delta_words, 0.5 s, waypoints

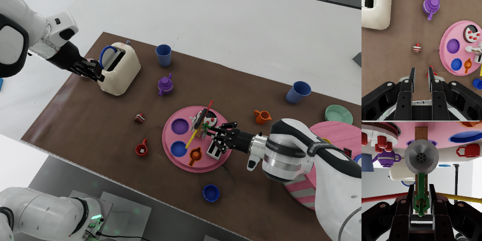R 117 726 302, -82 35 46, -49 0 -87, 23. L -275 513 405, 30 94 15, 93 -25 -28, 24. Camera 859, -1 90 43, 100 1 0

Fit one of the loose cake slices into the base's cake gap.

R right 10 up 17 near 6 tipaway 0 close 1 L right 8 down 23 away 10 tipnear 4 cw 2 tipleft 2 close 1
